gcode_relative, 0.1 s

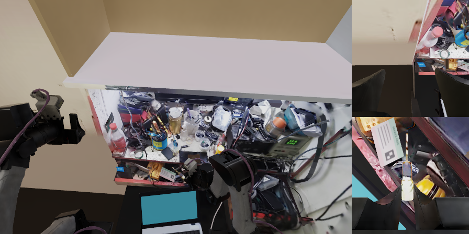R 282 -104 -67, 51 67 -54, 79 -61 -1, 18. L 268 351 326, 84 0 -54, 0 -100 1, 87. Camera -80 -44 823, 67 2 -74, 6 -100 3

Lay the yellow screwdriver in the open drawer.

T1 G91 G1 X1.0 Y0.2 Z-5.1 A0.0 B0.0 C0.0 S0.0
